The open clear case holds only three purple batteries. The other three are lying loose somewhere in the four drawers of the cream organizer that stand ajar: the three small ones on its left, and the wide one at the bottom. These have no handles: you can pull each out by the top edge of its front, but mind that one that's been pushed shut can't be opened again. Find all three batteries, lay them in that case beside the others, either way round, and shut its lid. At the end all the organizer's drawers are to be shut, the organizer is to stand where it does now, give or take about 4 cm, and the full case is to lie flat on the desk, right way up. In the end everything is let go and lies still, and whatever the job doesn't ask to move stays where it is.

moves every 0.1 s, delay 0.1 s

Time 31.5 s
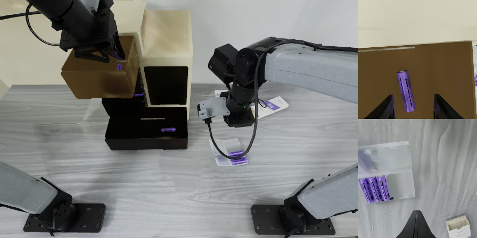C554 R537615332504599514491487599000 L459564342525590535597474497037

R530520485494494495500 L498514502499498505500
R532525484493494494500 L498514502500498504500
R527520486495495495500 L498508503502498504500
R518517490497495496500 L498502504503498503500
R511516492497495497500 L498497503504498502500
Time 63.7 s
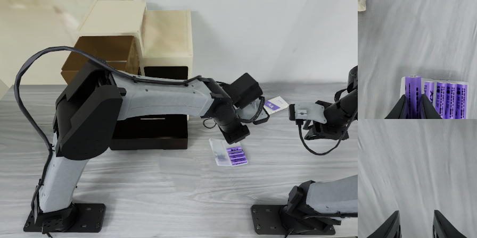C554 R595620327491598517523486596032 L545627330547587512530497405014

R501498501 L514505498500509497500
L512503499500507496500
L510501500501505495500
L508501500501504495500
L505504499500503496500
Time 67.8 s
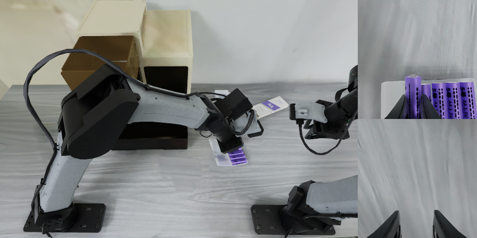C554 R595619327492598517523485596032 L545637328553585506519496402014

L489502503500499503500
L489502503500498504500
L489503503500498504500
L489502503500498504500
L489502503500498504500
L489503503500498504500
L489502503500498504500
L489502503500498504500
L489502503500498504500
L489502503500498504500
L489502503500498504500
L490502503500498504500
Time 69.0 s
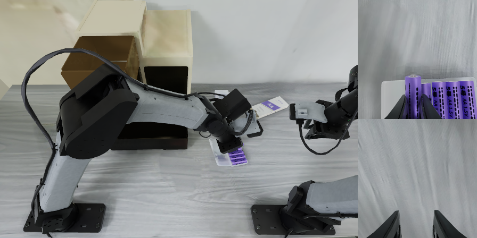C554 R595619327492598517523485596032 L545637328554584507518496402014

L492502503500498503500
L495501501
L500498500
L503495501
L504493501
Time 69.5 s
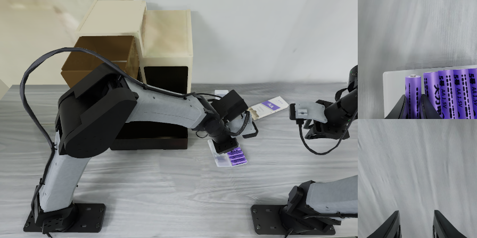C554 R595619327492598517523485596032 L542639328549587507520496402014

L505493501
L505493502
L505493501
L505493501
L504493502
L504493501
L504493501
L505493501
L505493501
L505493502
L505493502
L505493502
L505493501
L505493501
L504493502
L504493502
L505493501
L504493501501500498514
L504493502501500498507
L505493501
L505493501
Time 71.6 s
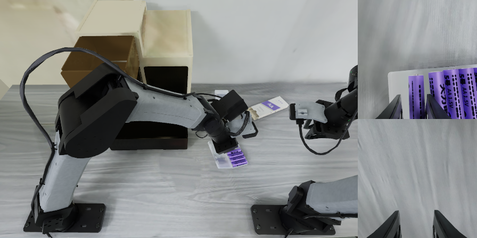C554 R595619327492598517523485596032 L541640328549587507521496402022

L505493501
L506493501
L506493501
L506493501
L506493501
L506488501
L506483501
L505471501
L505459502
L500448500505501497500
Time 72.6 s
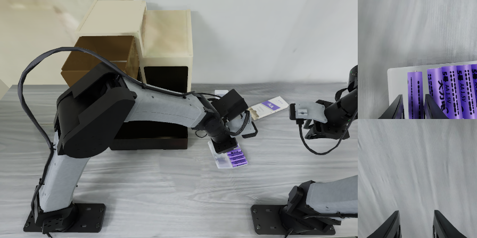C554 R595619327492598517523485596032 L541638328548587507521496402021

L493445498508502498500
L489454496509502499500
L482462493509502501505
L475472489509502503505
L469476485508503505500
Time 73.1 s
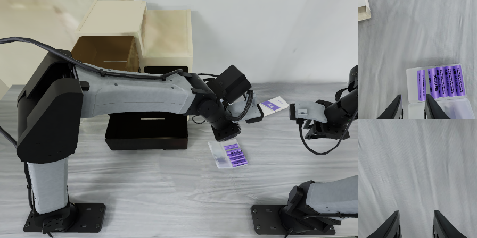C554 R595619327492598517523485596032 L538617328552584514520504402024

L477482487507503504500
L477480488507503503500
L474481488507502503500
L468481485507502504500
L476483488506502503500
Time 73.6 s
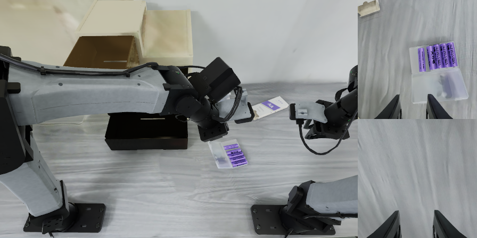C554 R595619327492598517523485596032 L527608324550584520517513402025

R492500499501499501500 L476482488506502502500
R485500498502499502500 L472485488506502502500
R479501496503499502500 L465485485507502504500
R480504495501499503500 L474487488506502503500
R471506493502499505500 L475485489506502502506
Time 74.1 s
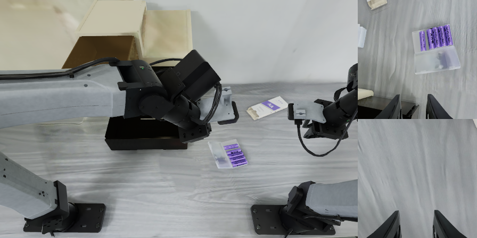C554 R593618327493598520521482596032 L515598319550583526515521403025

R463506493503500506500 L472488488505502503506
R453506490504499507500 L464489486505502504500
R463504493503500506500 L473490489505502503500
R464505493503501506500 L472489489505502503500
R461506492503502507500 L470491489505502504500
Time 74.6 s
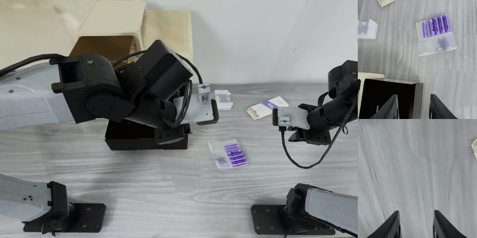C554 R580618324489596525517477596032 L503590315551580531514528405030

R453507489503501507500 L464490487505502505500
R464505492503502506500 L472492489504501504500
R466505492502503506500 L471491490504501504500
R464506491502503506500 L469494490504501505500
R457506488503501506500 L462493489505502506500
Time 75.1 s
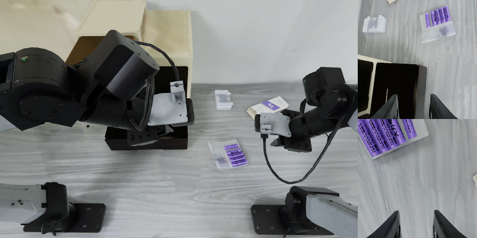C554 R565618320484594530514472595032 L491583311551579535512534407030

R469506491502503505500 L470494492504501505500
R471506493503505504500 L469493493504501505505
R469507493503505504500 L468495494504501506505
R460506490504503504500 L462491494505501505500
R472505495504505504500 L469492497504501504500
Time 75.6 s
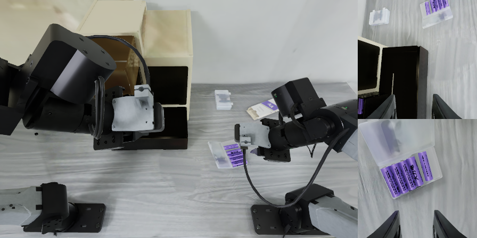C554 R549619315477592533509468594032 L478578306550577539509540409035

R472505498504507504500 L468491499504501504500
R470505498505507504500 L468490500504501505500
R460505494506504505500 L464485500505502504500
R470504498505505504500 L474486498504503503500
R470505501506506505500 L477485502505505502500
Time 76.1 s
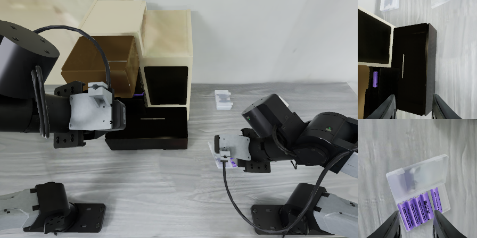C554 R535619309471589536505464593032 L463573307546576546510547412035

R466505501506506505500 L479485507505506502500
R457505497507503506500 L476485515506506503500
R466504500506504506500 L486487509505508502500
R465502504507504507500 L499490510505511500500
R460501505508503508500 L509493514504513499500
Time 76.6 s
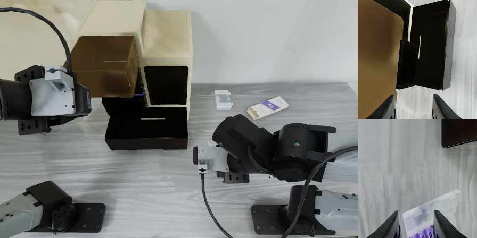C554 R523621305470587538503461592032 L450569312541574554514553416035

R452503501508500508500 L509494524504509499500
R460500503507501508500 L510495523503508498500
R457496508508501510500 L513494526504508498500
R452495512508500511500 L511493529506506497500
R444497512508498511500 L510492534507505497500
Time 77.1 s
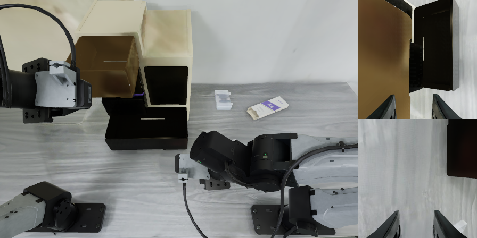C554 R511625304467584543501455589032 L450569317543574552506555417035

R453496510507498511500 L509492531506504497500
R453496514507497511500 L509493535507504497500
R453498519507497511500 L509493537508504497500
R448502523507495510500 L508492541508503497500
R458500519506496509500 L508493534507503497500
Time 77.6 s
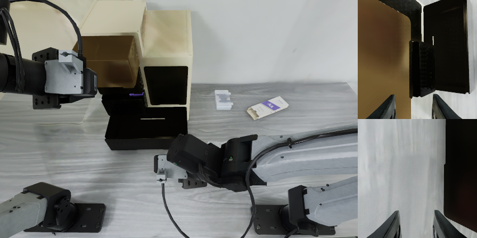C554 R497629307461580545500451587032 L450569326544572554504558419035

R465496526507497509500 L508493540508503497500
R470494534508497509500 L507492546509503497500
R475495531507498508500 L506493541508502497500
R481496535508498507500 L506491540509502497500
R484494538509497506500 L506490539509502497500
